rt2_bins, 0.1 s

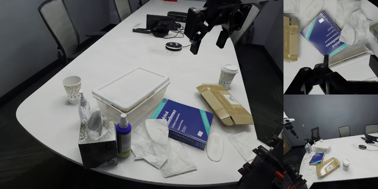R 405 171 421, 15 -13 -98, 28 96 -9, 72. Camera 170 568 589, 62 -52 -59, -62 -78 5

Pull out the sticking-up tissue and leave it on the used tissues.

0 141 144 119 131 131 126 47
